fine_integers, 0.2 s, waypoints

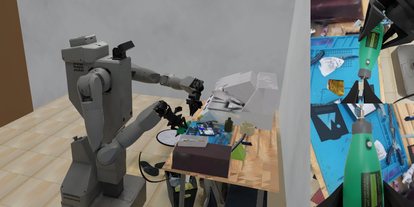R 525 -16 104, 59 36 -72, 81 -33 49, 48. L 553 76 166, -5 -70 -71, -100 7 1, 7. Base. Head 0 57. Camera 891 -1664 882, -30 89 -34, 95 32 0
52489,-1647,10371,22152,17657,11308,4809,55298,7612,16558,16971,-18161,6863,686,0,0,0,0,9988

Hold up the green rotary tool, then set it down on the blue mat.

52134,-995,10291,22187,17866,11380,564,55299,7593,16715,16967,-18136,6863,385,-8,-14,5,0,9989
